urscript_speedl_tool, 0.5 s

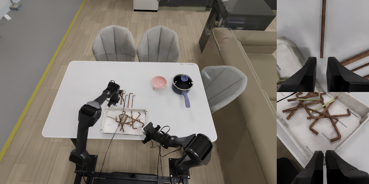R 51 992 341, -48 72 50, 72 0 70, 2. L -176 1001 571, -8 100 5, 54 0 84, 15. Camera 1045, 0 83 56, 100 0 0

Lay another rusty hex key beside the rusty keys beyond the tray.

speedl(in_tool([0.000, 0.000, 0.000, 0.00, 0.00, 0.00]), a=5) # right
rq_move(247) # right
speedl(in_tool([0.000, -0.003, 0.030, 0.00, 0.00, 0.00]), a=5) # left
rq_move(204) # left
